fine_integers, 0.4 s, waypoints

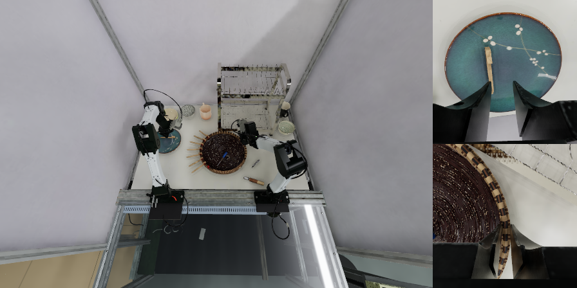R 376 -160 55, 63 27 -73, 44 -90 4, 14. L 403 355 83, -11 -28 -95, -99 1 11, 32. Camera -190 -4 979, 50 2 -87, 1 -100 -2
37639,-15990,5541,-27309,-6549,-10929,1383,40270,35487,8301,20300,-20162,1764,3163

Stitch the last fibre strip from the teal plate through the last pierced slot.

36779,-16585,4381,-27739,-6559,-10296,0,42524,35547,8670,20567,-20689,2694,3184
